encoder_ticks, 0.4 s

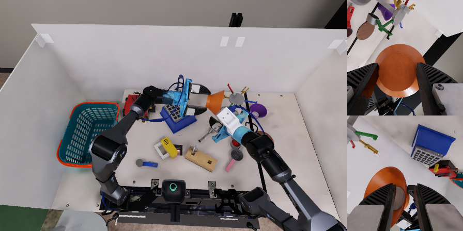R joints 27 57 -52 -2 33 -21, 298 -133 421, 75 37 -54, -60 72 -34, 32. L joints -24 105 -88 -78 56 -33, 363 -86 439, 16 -95 -28, 61 -13 78, 59. Camera -89 29 1077, 50 3 -86, 4 -100 -1
2356,2694,1453,2024,2424,1809,32,1772,3238,1042,1159,2682,1675,59

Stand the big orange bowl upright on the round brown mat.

2355,2704,1460,2027,2400,1818,0,1772,3238,1042,1159,2682,1675,19
